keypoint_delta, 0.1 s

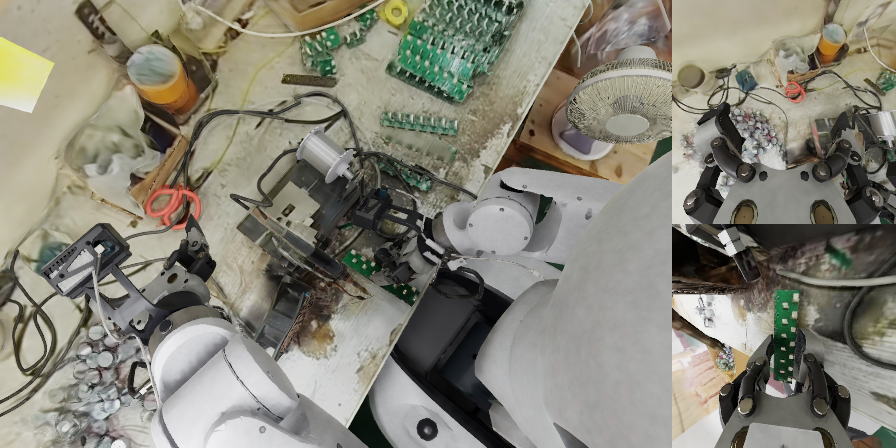R 72 789 80, -61 76 -25, 43 57 70, 29. L -222 565 76, -54 60 59, 73 -1 68, 121. Camera 812, 0 98 20, 100 0 0

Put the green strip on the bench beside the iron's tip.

R500500500494493493503506509
